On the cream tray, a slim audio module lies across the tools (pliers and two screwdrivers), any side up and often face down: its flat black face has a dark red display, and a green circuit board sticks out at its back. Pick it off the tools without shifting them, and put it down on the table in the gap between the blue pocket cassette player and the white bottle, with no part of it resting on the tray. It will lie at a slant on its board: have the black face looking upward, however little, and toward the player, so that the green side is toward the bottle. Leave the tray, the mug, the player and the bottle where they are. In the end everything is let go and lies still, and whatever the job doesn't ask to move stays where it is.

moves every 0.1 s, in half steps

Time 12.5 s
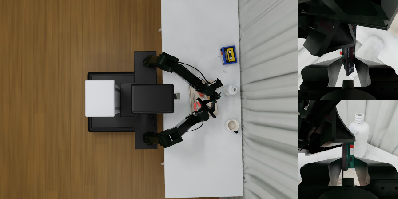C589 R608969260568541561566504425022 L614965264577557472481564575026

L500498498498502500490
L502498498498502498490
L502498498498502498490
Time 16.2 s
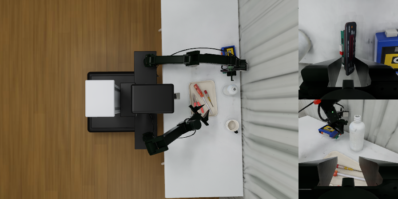C589 R594961248568541561566504425043 L643995309528595484503515599026

L498524492
L498522492
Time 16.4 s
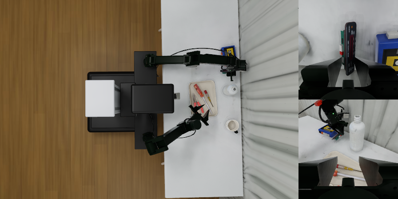C589 R594961248568541561566504425043 L643997309528595484504515599026

L498520492
L502520492
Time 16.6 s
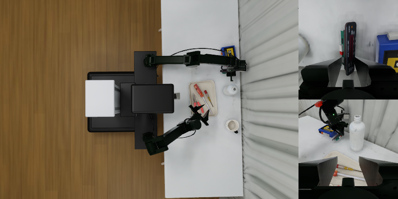C589 R594961248568541561566504425043 L644998309528595484504515599026

L500524492
L500518494
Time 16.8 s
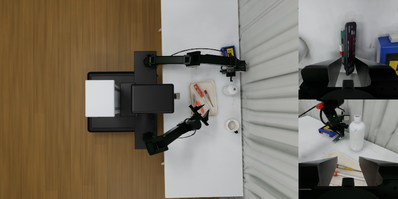C589 R594961248568541561566504425043 L644999309527595484504515599026

L500508494
L498506494
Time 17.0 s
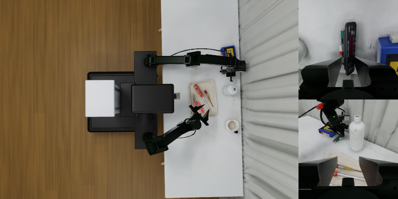C589 R594961248568541561566504425043 L644999309527595484504515599026

L498504494
L498504494
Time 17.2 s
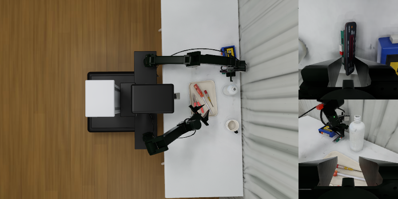C589 R594961248568541561566504425043 L644999309527595484504515599026

L498502494
L498502496
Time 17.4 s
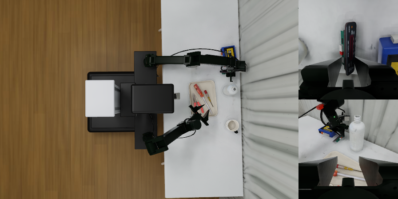C589 R594961248568541561566504425043 L644999308527595484504515599026

L500502498
hold
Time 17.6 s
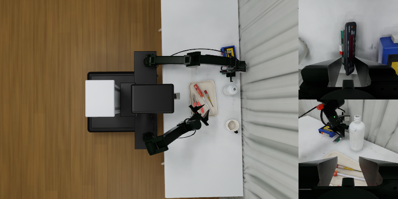C589 R594961248568541561566504425043 L644999308527595484504515599026

hold
hold
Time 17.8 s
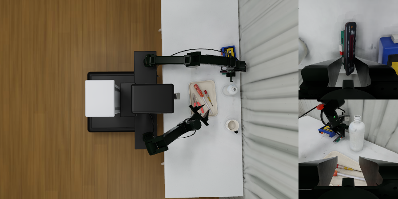C589 R594961248568541561566504425043 L644999308527595484504515599026

hold
L498502498500500500520
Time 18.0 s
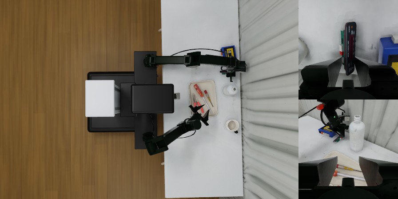C589 R594961248568541561566504425043 L644999308527595484504515599028

L498500498500500500520
L500498500500500500514
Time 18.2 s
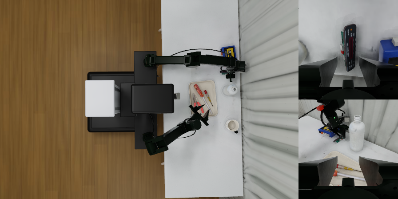C589 R594961248568541561566504425043 L643999308526595484504515599044

L504492500
L498480502
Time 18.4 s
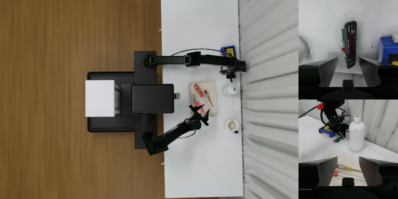C589 R594961248568541561566504425043 L644999308527595484504515599044

L492470506
L482444509
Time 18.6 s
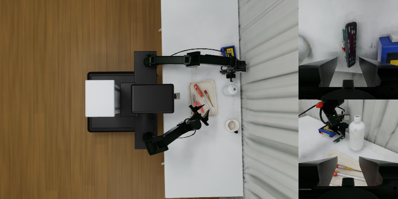C589 R594961248568541561566504425043 L643997308527595484504516599044

L476424513
L456424513
